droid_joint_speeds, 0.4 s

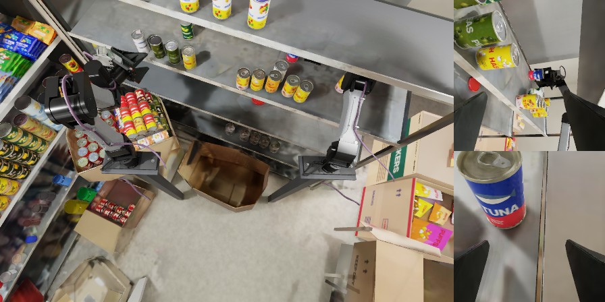R joints -12 164 148 -65 -75 -80, 563 -366 33, 25 94 -24, 97 -26 -1, 87. L joints 16 91 24 62 43 -72, 372 357 154, 88 -47 -7, -6 -25 97, 86. Camera -248 24 881, 33 -1 -95, 2 -100 2

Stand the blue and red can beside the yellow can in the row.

[0.00, 0.01, 0.02, -0.04, 0.01, -0.01, 0.00, 0.00, 0.00, 0.00, 0.00, 0.00, 0.00, 0.00]
